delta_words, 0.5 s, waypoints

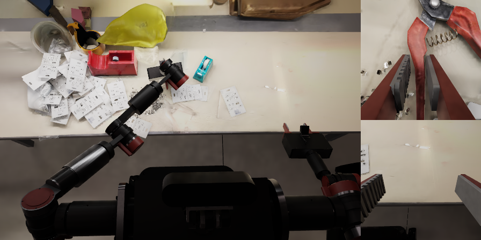R 450 1058 303, -1 62 79, 100 1 0, 70. L -67 1164 575, -7 94 33, 98 0 21, 16. Camera 1187, 0 95 30, 100 0 0

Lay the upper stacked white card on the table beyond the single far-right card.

R right 0 tipaway 0 L right 1 down 7 away 2 tipaway 0 open 19
